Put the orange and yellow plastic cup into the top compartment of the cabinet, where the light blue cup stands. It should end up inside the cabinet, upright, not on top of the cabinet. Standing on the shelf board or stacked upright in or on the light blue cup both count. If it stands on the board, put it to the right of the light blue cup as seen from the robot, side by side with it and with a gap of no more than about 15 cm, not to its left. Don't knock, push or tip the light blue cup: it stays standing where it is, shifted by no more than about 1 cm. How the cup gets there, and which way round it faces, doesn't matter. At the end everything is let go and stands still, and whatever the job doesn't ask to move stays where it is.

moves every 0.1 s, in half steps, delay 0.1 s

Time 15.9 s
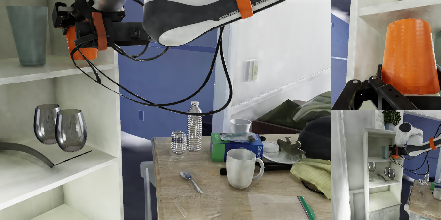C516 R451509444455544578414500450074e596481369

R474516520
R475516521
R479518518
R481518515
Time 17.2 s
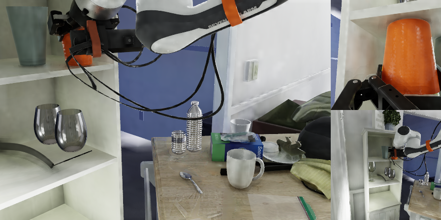C516 R448513447454544577414500449074e593482370

R496504500
R499504497
R499504497
R502504496
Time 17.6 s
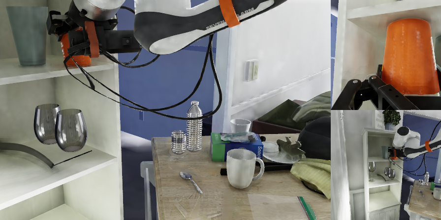C516 R447513447454544577414500449074e592483371

R502504496
R502504496
R502504496
R502504496
R504504497
R503504499
R503504499500502500515
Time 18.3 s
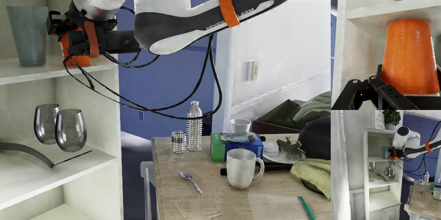C516 R447513447454544577414500449074e592483371

R503504499500502500515
R503504499501502498515
R504502500501500498509
R507492504
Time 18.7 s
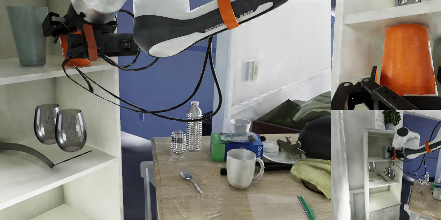C516 R446515446454544577414499449089e591483371

R509486505
R509486505
R507486504
R508488502
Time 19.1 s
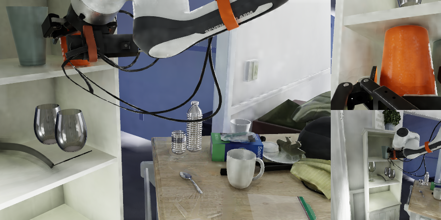C516 R446514446454544577414500449089e591483371

R506492501
R504498500
R506500489
R507500479
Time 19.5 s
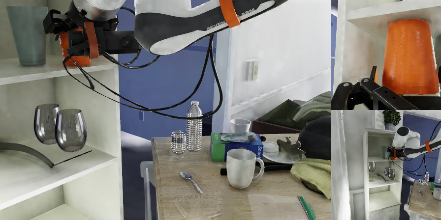C516 R447513447454543578414499450089e592482371

R520508458
R530516439
R536532433
R537542434
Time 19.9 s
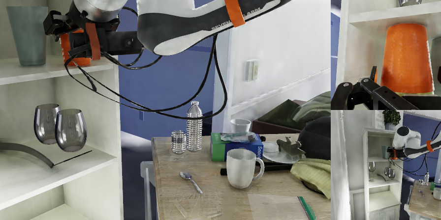C516 R449513443454543578414501449089e594482369

R533546450497502501477
R526546464497502501477
R517534480497502501460
R508526489496502503468
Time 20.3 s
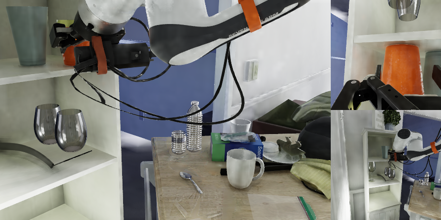C516 R452519436455544578414502449072e598480368

R501514498498502504477
R496508503498500504487
R492506511
R489506517
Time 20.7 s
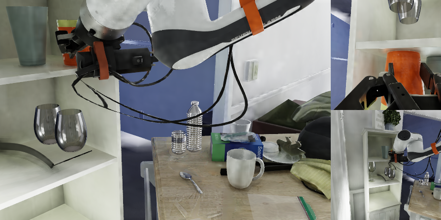C516 R453521437455544578414502450045e598480368

R482506525
R476506528
R467506532
R459506535
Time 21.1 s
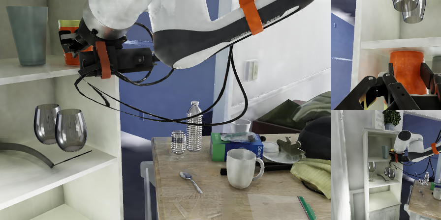C516 R454521440456544579413502451045e598480368

R453506538
R449506541
R445506539
R445506536
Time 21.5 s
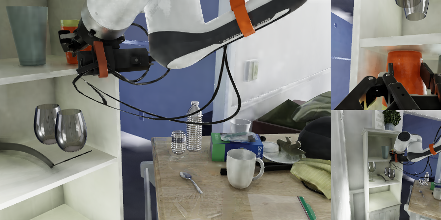C516 R452521445457543579413501451045e595481369

R450506526497494501500
R453506520496494500500
R455506517496494500500
R458504516496494500500
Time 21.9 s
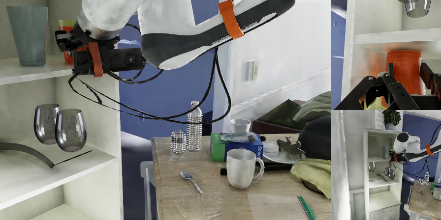C516 R449521449457542580413501452045e592483371

R458506516496494500500
R457506518495494502500
R459506512495494502500
R462506512495494502500
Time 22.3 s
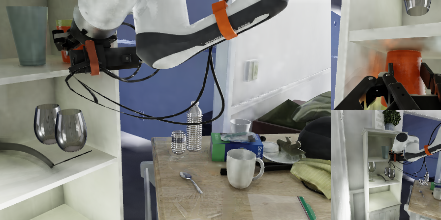C516 R447521451457543579413502452045e589484372

R463508510496494500500
R467508507496494500500
R468508505497494501500
R470508505496494503500
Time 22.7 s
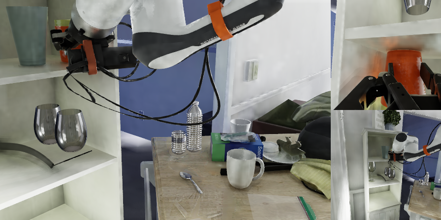C516 R446521452457543579413502452045e588485372

R471508503495494502500
R471506503496494503500
R472506501496496503500
R476506503
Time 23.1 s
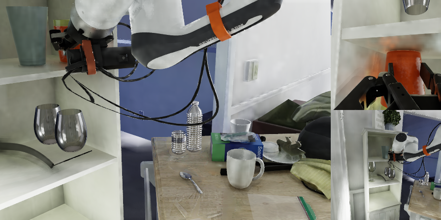C516 R445521452456543579413501451045e587485373

R483506502
R490502502
hold
hold
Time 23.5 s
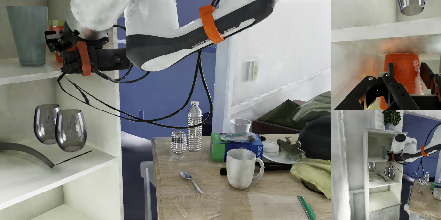C516 R442522453455544578413500450045e585486373

R504498497
R504498497
R505500498
R505500498
R505500498
R505500498
R505500498
R505500498
R516496479
R529494459
R542486434
R556478416
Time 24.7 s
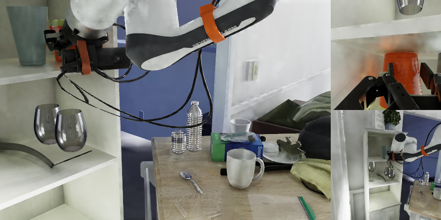C516 R442521451454544577414500449045e586486373

R562476417
R568470418501504498540
R569466421500506500540
R572462420502506501540
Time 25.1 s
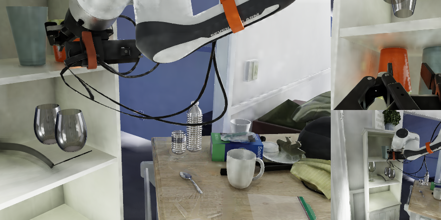C516 R447516439453544576415500447052e593482369

R559474441502506501533
R562462433500506500524
R567450425500506500515
R568436418500506500506
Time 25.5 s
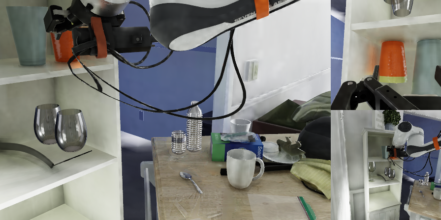C516 R453510430453544577415500447086e602479366

R567430416
R556454441
R542480468
R528502490
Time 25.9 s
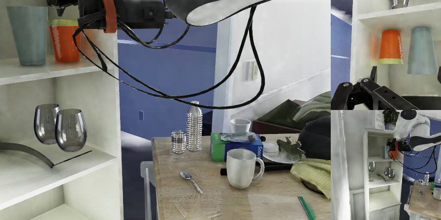C516 R459499419453543577415499448089e609477363

R519512499
R513512500
R512506499
R509500496
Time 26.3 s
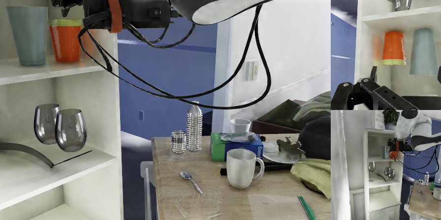C516 R461500418454544577414500449089e611476363

R506498494
R505496496
hold
hold
